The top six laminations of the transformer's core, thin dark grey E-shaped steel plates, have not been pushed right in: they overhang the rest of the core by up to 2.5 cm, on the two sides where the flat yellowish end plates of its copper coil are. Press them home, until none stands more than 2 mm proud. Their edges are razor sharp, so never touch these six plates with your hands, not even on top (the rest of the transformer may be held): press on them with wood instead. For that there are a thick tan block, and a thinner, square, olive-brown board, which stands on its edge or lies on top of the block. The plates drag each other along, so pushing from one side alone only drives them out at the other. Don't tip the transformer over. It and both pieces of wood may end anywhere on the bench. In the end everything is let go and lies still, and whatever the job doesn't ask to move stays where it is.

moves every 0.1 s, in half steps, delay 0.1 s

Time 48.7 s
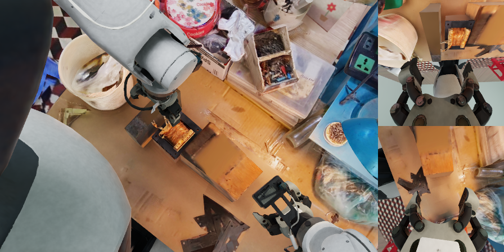C578 R548736259464582545578500563099e558623180 L481721309489599491574502433100e437601336

done
